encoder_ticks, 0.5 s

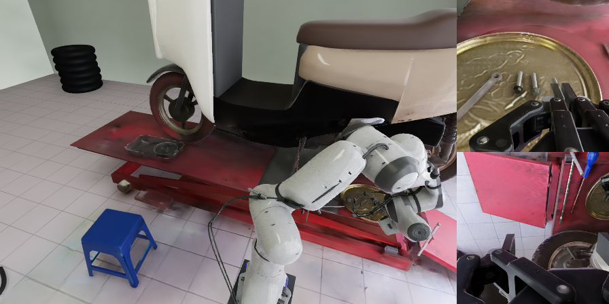R joints -3 -63 -7 -160 -3 125 -7, 348 -382 397, 49 1 -87, 0 100 2, 89. L joints -60 41 13 -109 106 140 33, 550 -113 43, 88 2 -48, -1 -100 -5, 8. Camera -527 258 900, 78 31 -54, 37 -93 0
2018,1326,1964,232,2016,3473,1964,89,1361,2513,2193,807,3252,3644,2419,8

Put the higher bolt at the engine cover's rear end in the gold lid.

2018,1326,1964,232,2016,3473,1964,89,1362,2524,2197,810,3281,3648,2397,0
